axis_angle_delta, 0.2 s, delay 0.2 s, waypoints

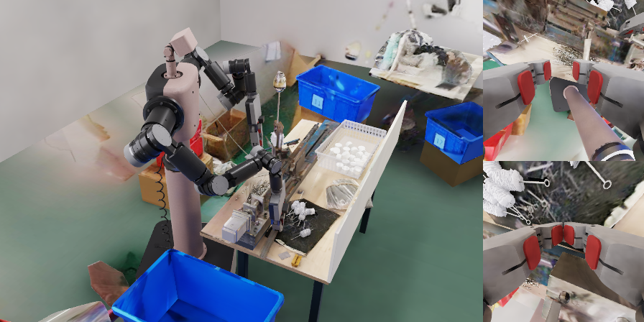R 482 -193 12, 8 23 -97, -18 -95 -24, 8. L 359 144 210, 14 -15 -98, -15 -98 13, 50. Camera 457 -1623 1346, -8 82 -56, 99 10 0

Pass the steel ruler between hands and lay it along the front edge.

right position: -0.4 -2.2 -0.1; rotation: -0.11 0.83 -0.54 0.1; gripper: 0.8
left position: -0.1 0.0 -0.1; rotation: 0.33 0.52 -0.79 0.2; gripper: 5.5
